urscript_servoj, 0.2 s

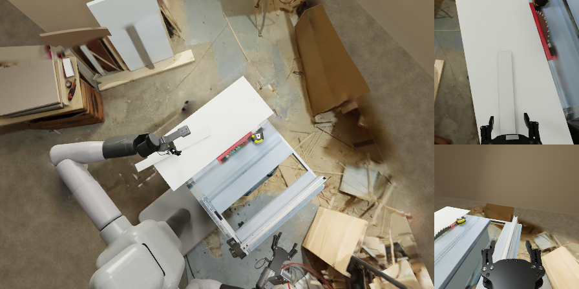R joints -3 10 34 -125 -1 47 50, 469 -327 213, 93 25 -25, 26 -97 0, 70. L joints 32 85 -23 -124 -124 61 42, 339 338 78, 27 -7 -96, -20 -98 2, 70. Camera 410 89 1201, 9 10 -99, 78 -63 0
servoj([-0.0593, 0.1814, 0.6006, -2.1816, -0.0168, 0.8144, 0.8730]) # right
rq_move(0) # right
servoj([0.5636, 1.4885, -0.4078, -2.1559, -2.1560, 1.0587, 0.7386]) # left
rq_move(0) # left

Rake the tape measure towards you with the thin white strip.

servoj([0.5794, 1.5683, -0.3814, -2.1343, -2.2145, 1.0269, 0.7484]) # left
